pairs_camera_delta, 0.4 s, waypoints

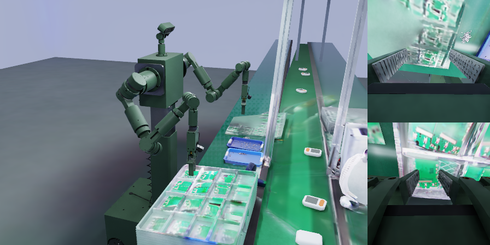R 41 235 1647, -1 96 29, -20 29 -94, 44. L 427 -72 2431, 0 94 34, -18 34 -92, 85. Base. Head 0 36. Camera 901, 0 -94 -34

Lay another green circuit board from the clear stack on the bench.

R: position x=-3 y=-8 z=+2 rotation rx=+1.4 ry=+0.0 rz=+0.0 grip=+11 | L: position x=+0 y=+0 z=+0 rotation rx=+0.0 ry=-0.1 rz=+0.0
